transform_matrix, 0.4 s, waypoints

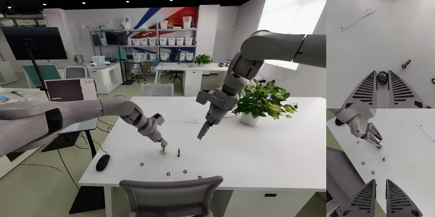R 536 -152 240, 18 23 -96, 78 -62 0, 28. L 666 25 77, 37 -41 -83, -75 -67 0, 31. Base. Camera 43 25 630, 89 0 -45, 0 -100 0
right matrix: 0.595 0.783 0.181 0.536 0.749 -0.622 0.227 -0.152 0.290 0.001 -0.957 0.240; gripper: 0.028
left matrix: 0.554 -0.745 0.371 0.666 -0.620 -0.667 -0.414 0.025 0.556 -0.001 -0.831 0.077; gripper: 0.031
base: 0.000 0.000 0.000

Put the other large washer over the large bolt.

right matrix: 0.595 0.783 0.181 0.536 0.749 -0.622 0.228 -0.152 0.291 0.000 -0.957 0.240; gripper: 0.029
left matrix: 0.568 -0.745 0.350 0.665 -0.634 -0.667 -0.392 0.025 0.526 0.001 -0.851 0.064; gripper: 0.029
